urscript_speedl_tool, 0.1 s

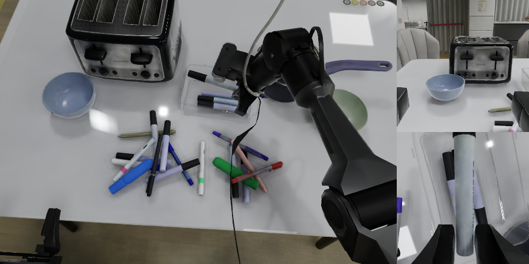R 95 564 370, -22 94 26, 36 -17 92, 15. L -296 499 79, 5 -4 100, 100 5 -5, 88. Camera 692, 0 91 42, 100 0 0

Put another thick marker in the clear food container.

speedl(in_tool([-0.049, 0.054, 0.114, 0.03, -0.06, -0.48]), a=5) # right
rq_move(255) # right
speedl(in_tool([0.000, 0.000, 0.000, 0.00, 0.00, 0.00]), a=5) # left
rq_move(0) # left
